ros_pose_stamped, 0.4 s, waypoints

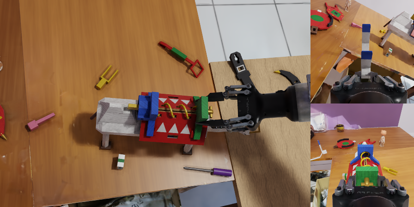R 525 3 184, 9 86 -50, 99 -10 0, 48. L 236 260 66, 84 -5 -55, 21 -90 39, 22. Camera 294 213 872, 34 -16 -93, -6 -99 14
right_pose: {position: {x: 0.5251, y: 0.0026, z: 0.1839}, orientation: {x: -0.641, y: -0.580, z: -0.374, w: 0.336}}
right_gripper: {position: 0.0479}
left_pose: {position: {x: 0.2357, y: 0.2601, z: 0.0664}, orientation: {x: 0.859, y: 0.188, z: 0.458, w: 0.128}}
left_gripper: {position: 0.0216}

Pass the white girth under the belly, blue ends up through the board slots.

right_pose: {position: {x: 0.5252, y: 0.0026, z: 0.1838}, orientation: {x: -0.641, y: -0.580, z: -0.374, w: 0.336}}
right_gripper: {position: 0.0034}
left_pose: {position: {x: 0.2972, y: 0.1498, z: 0.0515}, orientation: {x: 0.842, y: 0.152, z: 0.380, w: 0.351}}
left_gripper: {position: 0.0000}
